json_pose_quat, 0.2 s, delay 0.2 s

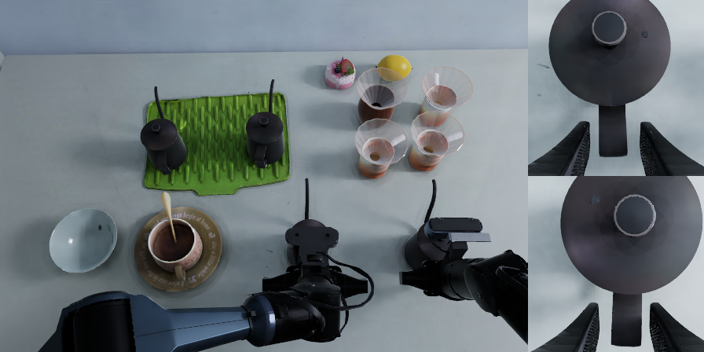R 205 -251 70, 26 1 -97, 2 -100 0, 35. L 199 -34 74, 43 1 -90, 2 -100 0, 36. Camera -1 6 862, 44 6 -90, 5 -100 -4
{"right": {"position": [0.205, -0.251, 0.070], "rotation": [0.003, -0.991, -0.010, -0.130], "gripper": 0.035}, "left": {"position": [0.199, -0.034, 0.074], "rotation": [0.002, -0.976, -0.010, -0.219], "gripper": 0.036}}

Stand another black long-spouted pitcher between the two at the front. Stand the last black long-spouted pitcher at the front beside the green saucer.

{"right": {"position": [0.203, -0.241, 0.112], "rotation": [0.002, -0.991, -0.008, -0.135], "gripper": 0.036}, "left": {"position": [0.192, -0.027, 0.112], "rotation": [0.007, -0.977, -0.011, -0.215]}}
